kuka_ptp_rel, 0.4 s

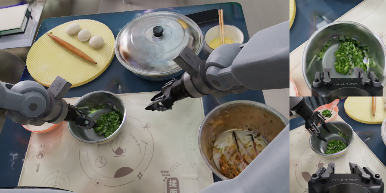R joints -115 -49 44 112 96 3 -23, 420 -111 182, 18 66 -73, 90 -41 -15, 34. L joints 133 56 -60 -115 -125 13 -22, 431 106 68, 30 -23 -92, -60 -80 0, 56. Camera -7 -197 856, 55 13 -82, 4 -99 -13

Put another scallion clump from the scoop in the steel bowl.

R: GRIP(34.6)
L: PTP_REL {A1 -10.93, A2 -6.14, A3 6.43, A4 2.54, A5 16.62, A6 9.34, A7 19.47}
L: GRIP(56.8)
